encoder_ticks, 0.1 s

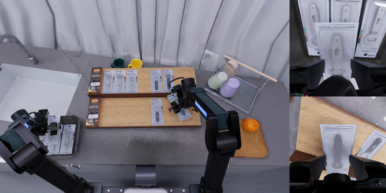R joints 6 115 77 -35 -4 -16, 417 -181 132, 23 10 -97, -42 91 0, 52. L joints 46 112 64 -30 13 39, 282 500 112, 26 2 -96, -10 100 -1, 49. Camera -5 -6 1035, 47 2 -88, 1 -100 -1
2116,3358,2919,1646,1997,1867,52,2575,3318,2776,1707,2191,2491,49

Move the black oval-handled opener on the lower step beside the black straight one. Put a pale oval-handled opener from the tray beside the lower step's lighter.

2165,3356,2908,1668,2039,2041,11,2506,3293,2740,1732,2167,2422,6
